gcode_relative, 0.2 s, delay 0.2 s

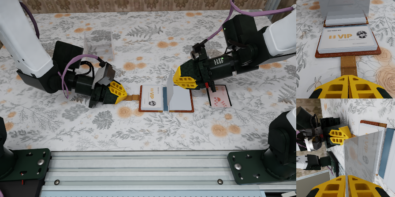R 208 -102 84, 3 92 -39, -2 -39 -92, 2. L 216 54 13, -3 -93 -37, -100 5 -4, 0. Camera -161 -33 457, 63 2 -77, 0 -100 -2

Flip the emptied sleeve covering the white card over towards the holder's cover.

T1 G91 G1 X1.2 Y-0.6 Z0.8 A-0.3 B0.0 C-0.2 S30.3
T2 G91 G1 X-0.2 Y-0.6 Z-0.2
